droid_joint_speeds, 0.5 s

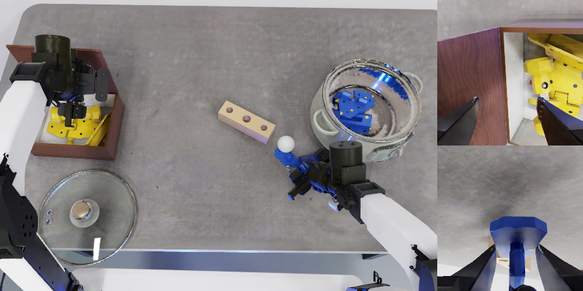R joints 11 80 34 -2 -18 154, 326 -190 60, 53 40 -75, -66 75 -6, 36. L joints 2 106 92 -45 -3 96, 467 326 152, 47 7 -88, -88 9 -46, 54. Camera 2 1 882, 41 0 -91, 1 -100 1

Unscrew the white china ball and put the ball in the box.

[0.17, 0.26, 0.28, 0.02, -0.09, -0.39, 1.00, -0.25, -0.01, 0.31, -0.35, -0.09, 0.35, 0.38]
